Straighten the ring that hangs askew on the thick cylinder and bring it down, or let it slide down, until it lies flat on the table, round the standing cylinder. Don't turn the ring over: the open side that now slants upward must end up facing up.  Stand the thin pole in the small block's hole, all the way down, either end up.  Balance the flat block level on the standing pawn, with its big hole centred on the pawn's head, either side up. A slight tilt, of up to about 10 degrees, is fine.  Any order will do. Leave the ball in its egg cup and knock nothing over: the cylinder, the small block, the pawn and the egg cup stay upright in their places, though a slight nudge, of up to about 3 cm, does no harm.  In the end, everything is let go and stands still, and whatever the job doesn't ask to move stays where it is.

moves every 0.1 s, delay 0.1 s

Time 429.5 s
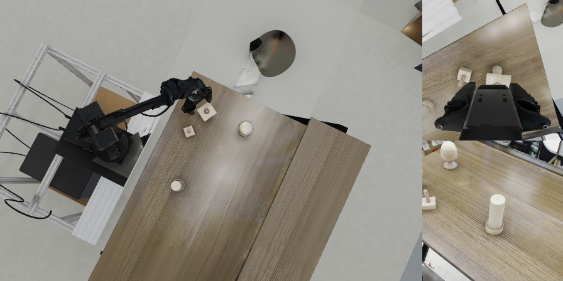C585 R493820306509599488420500440049

hold
hold
hold
hold
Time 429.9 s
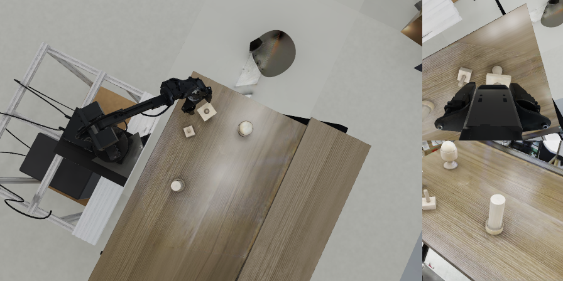C585 R493820306509599488420500440049

hold
hold
hold
hold
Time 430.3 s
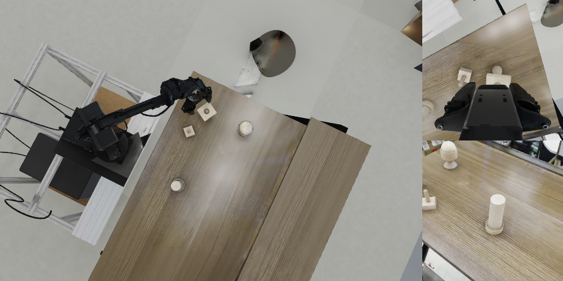C585 R493820306509599488420500440049

done
